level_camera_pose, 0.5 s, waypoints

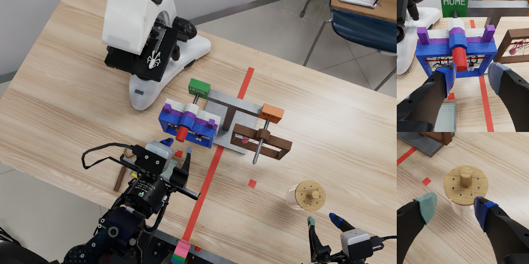R 269 671 -13, -22 52 83, 97 0 25, 42. L -36 585 131, 44 42 79, 89 -8 -45, 36. Camera 820, 0 96 26, 100 0 0
R567668247478552583597500525042 L491646283544542579589492455036

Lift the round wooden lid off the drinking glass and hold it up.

R569670254478553582596500526040 L492652277556527578583491444029
